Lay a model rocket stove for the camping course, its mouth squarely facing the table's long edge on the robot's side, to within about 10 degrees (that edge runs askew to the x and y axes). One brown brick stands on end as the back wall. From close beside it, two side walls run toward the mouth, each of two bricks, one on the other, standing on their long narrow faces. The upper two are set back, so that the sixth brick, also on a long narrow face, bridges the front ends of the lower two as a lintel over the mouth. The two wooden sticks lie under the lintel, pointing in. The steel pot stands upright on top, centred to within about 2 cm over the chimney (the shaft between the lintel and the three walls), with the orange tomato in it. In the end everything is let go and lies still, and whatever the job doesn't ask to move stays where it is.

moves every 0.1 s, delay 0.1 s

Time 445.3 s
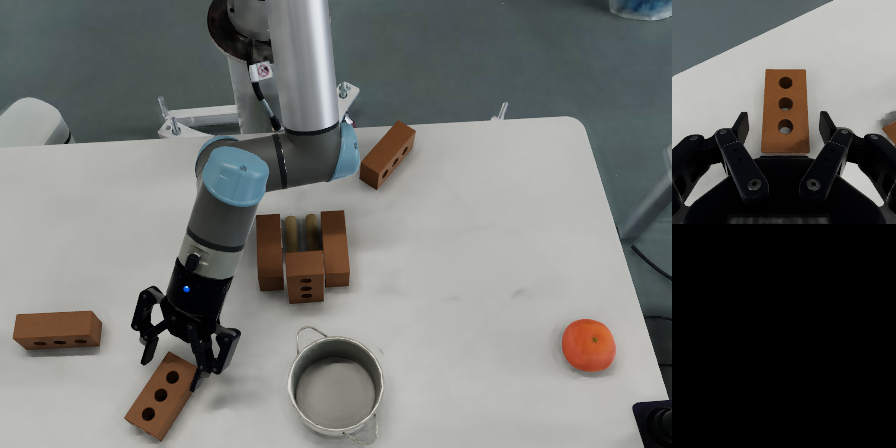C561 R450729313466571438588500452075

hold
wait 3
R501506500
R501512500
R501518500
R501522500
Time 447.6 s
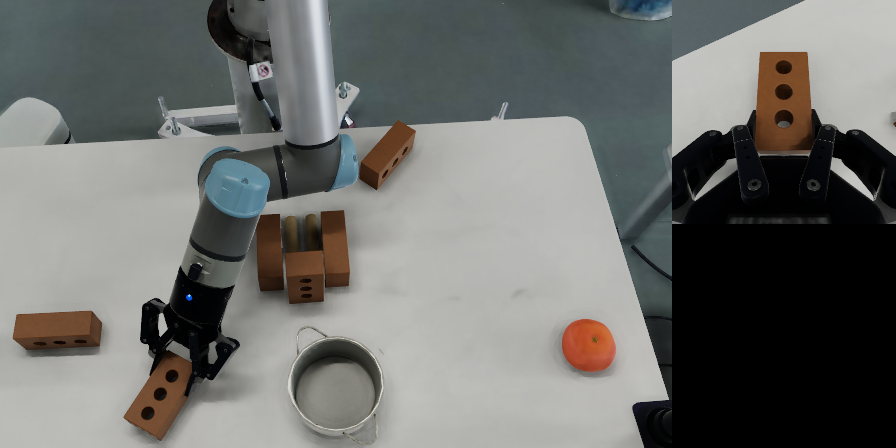C561 R450733313466571438588500452053

R500482506515500493490
R500483509522499490490
R500484511526499487490
R500484513528499486490
R500483514529499485490
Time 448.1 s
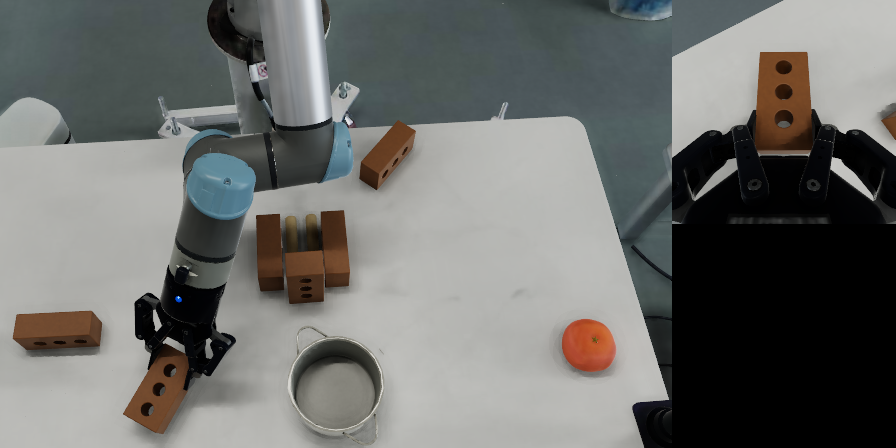C561 R450730315473584452588501453053

R500483514530499485490
R500482515530499485490
R501482515530499485490
R501482515530499485490
R501482515530499485490
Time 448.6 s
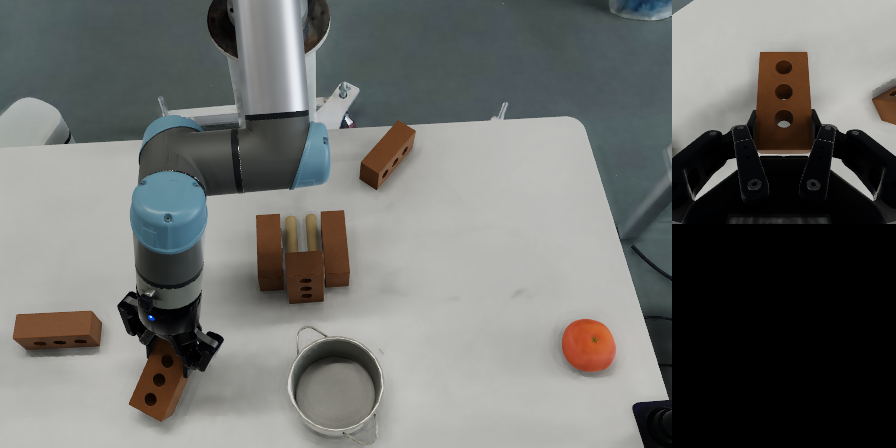C561 R451726318488597481589502455053

R501484515531499485490
R500484515531499485490
R500484514531499485490
R500484514531499485490
R501483514531499485490
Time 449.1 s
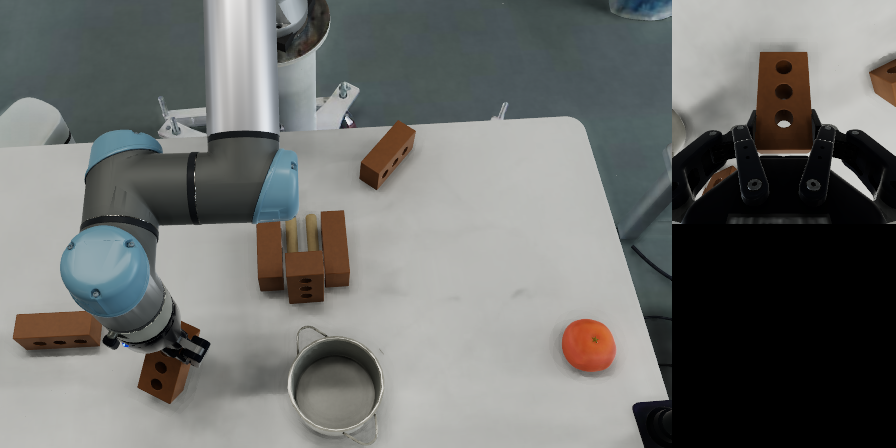C561 R452722322502600509590502457053

R501483514531499485490
R501483515530499485490
R501483515530499485490
R500483515530499485490
R500483514530499485490
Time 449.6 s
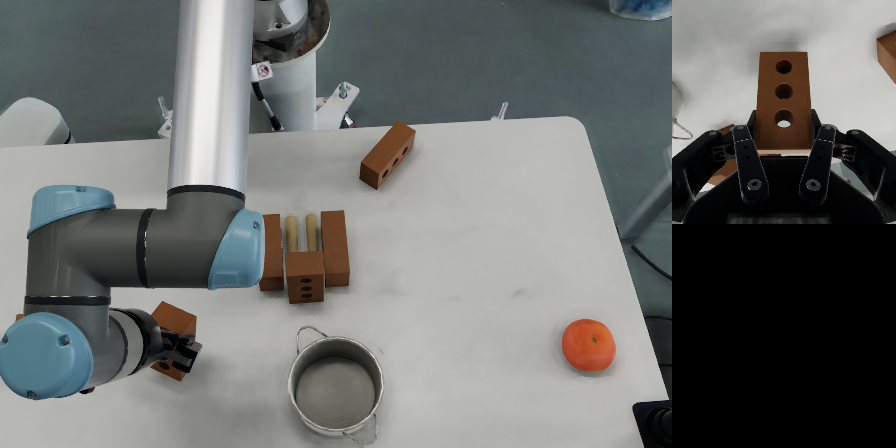C561 R452718326518588543591502459053

R500483514531499485490
R500486511523499488490
R500490508516500492490
R499494505509500495490
R499496503505500498490
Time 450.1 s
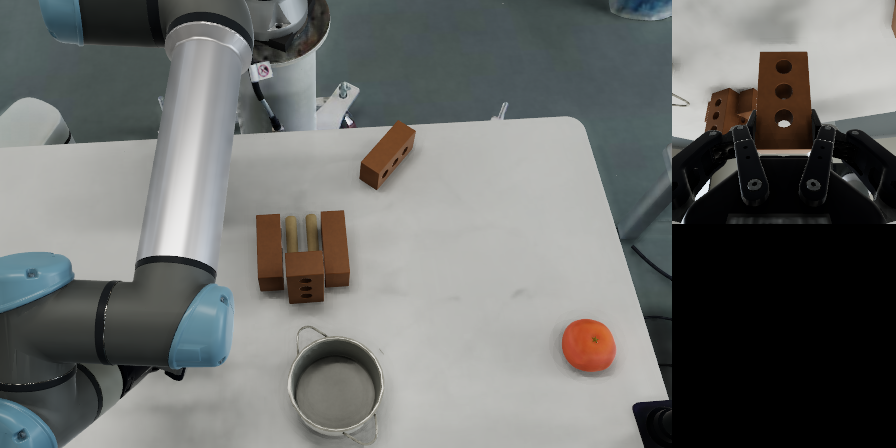C561 R453714329527573563592500460053

R499498502
R499498501
R499499501
hold
hold
